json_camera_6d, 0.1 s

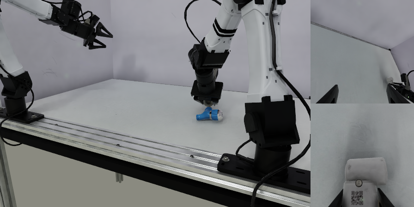R 202 -4 901, 26 55 79, 92 12 -38, 41. L -215 -279 1064, 82 23 52, 57 -46 -69, 69. Camera 294, 0 -96 -29
{"right": {"position": [0.202, -0.004, 0.901], "rotation": [0.303, -0.828, 0.472, 0.917, 0.119, -0.381], "gripper": 0.041}, "left": {"position": [-0.215, -0.279, 1.064], "rotation": [-0.084, -0.859, 0.505, 0.566, -0.458, -0.685], "gripper": 0.069}}

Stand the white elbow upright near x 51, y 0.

{"right": {"position": [0.182, -0.045, 0.901], "rotation": [0.247, -0.913, 0.324, 0.941, 0.145, -0.307], "gripper": 0.000}, "left": {"position": [-0.183, -0.267, 1.044], "rotation": [0.067, -0.842, 0.535, 0.482, -0.443, -0.756], "gripper": 0.068}}
